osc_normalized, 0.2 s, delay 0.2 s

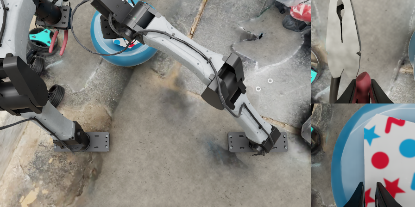R 363 175 170, 38 44 -82, 26 -90 -36, 14. L 390 340 140, 16 -6 -99, -14 -99 4, 15. Camera 2 6 872, 16 4 -99, 0 -100 -4

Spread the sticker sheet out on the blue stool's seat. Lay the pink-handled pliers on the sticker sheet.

[0.002, -0.011, 0.035, 0.004, 0.001, 0.003, 0.31, -0.001, -0.007, 0.079, -0.002, 0.003, 0.112, 1.00]
